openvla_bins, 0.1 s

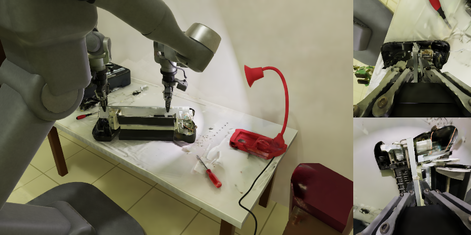R -38 -36 1250, -3 84 54, -7 54 -84, 16. L -320 -38 1262, 0 87 50, 8 -50 86, 16. Camera 716, 0 -85 -52

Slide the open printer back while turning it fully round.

127 130 125 129 136 135 43 129 124 135 128 138 134 43
